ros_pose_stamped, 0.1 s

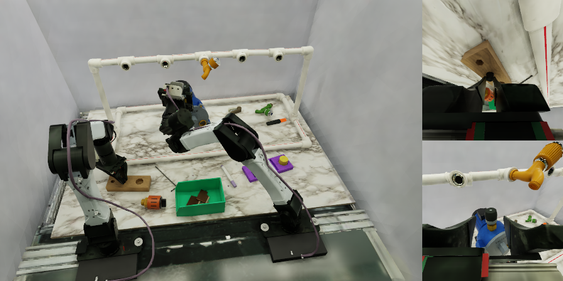R 454 27 301, 89 -30 33, -30 -95 -5, 66. L 264 289 47, -1 -1 -100, 81 -58 0, 16. Camera -425 22 886, 71 -9 -70, -12 -99 0
right_pose: {position: {x: 0.4537, y: 0.0271, z: 0.3008}, orientation: {x: 0.567, y: -0.107, z: 0.809, w: 0.109}}
right_gripper: {position: 0.0657}
left_pose: {position: {x: 0.2642, y: 0.2892, z: 0.0471}, orientation: {x: 0.889, y: 0.457, z: -0.007, w: 0.005}}
left_gripper: {position: 0.0160}

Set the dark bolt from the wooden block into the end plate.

right_pose: {position: {x: 0.4430, y: 0.0292, z: 0.2904}, orientation: {x: 0.577, y: -0.089, z: 0.802, w: 0.128}}
left_pose: {position: {x: 0.2641, y: 0.2892, z: 0.0471}, orientation: {x: 0.890, y: 0.457, z: -0.007, w: 0.005}}
left_gripper: {position: 0.0000}
